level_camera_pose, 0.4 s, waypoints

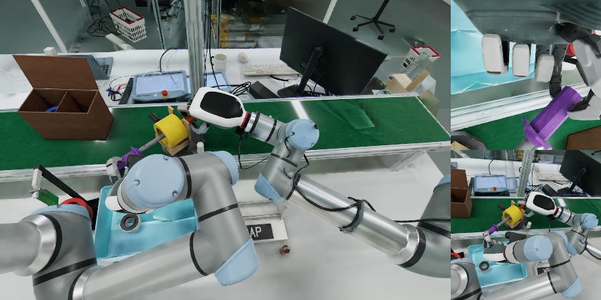R -91 548 490, -71 70 8, -54 -62 57, 23, tips 27 93 188, 29 133 192, 32 113 125, 3 132 142, -23 143 118. L -267 545 306, -56 8 82, 6 100 -6, 26, tips -19 98 192, -22 138 198, -19 114 125, -3 124 104, 16 127 84. Camera 818, 5 83 56, 100 -6 0
R477637372429570508446438557023t500500500i500500500m500500500r500500500l500500500 L433636327444508582506600494026t500500500i500500500m500500500r500500500l500500500

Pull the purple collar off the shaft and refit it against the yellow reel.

R477637372429570508446438557000t500499500 L436636329444508582506600494000t500499501
